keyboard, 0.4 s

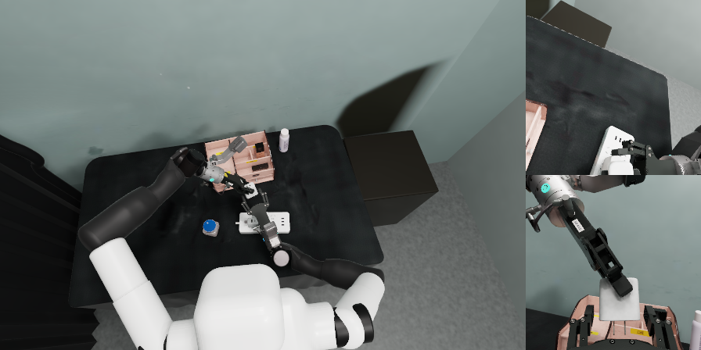R -62 1030 431, -41 -34 85, 91 -8 40, 62. L -69 1001 446, 70 72 -2, 35 -36 -86, 28. Camera 1240, -2 89 45, 100 2 0

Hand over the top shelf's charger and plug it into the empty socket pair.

R> d18 f14 s35 L> d1 f1 s1 x28
